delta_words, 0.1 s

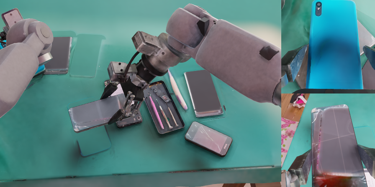R -85 757 478, -63 74 -22, -33 -1 94, 72. L -356 811 705, -38 76 52, 81 0 59, 88. Camera 853, 0 82 57, 100 0 0

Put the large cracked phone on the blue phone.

R left 1 near 1 tipaway 0 close 12 L right 2 up 19 near 3 cw 1 open 1
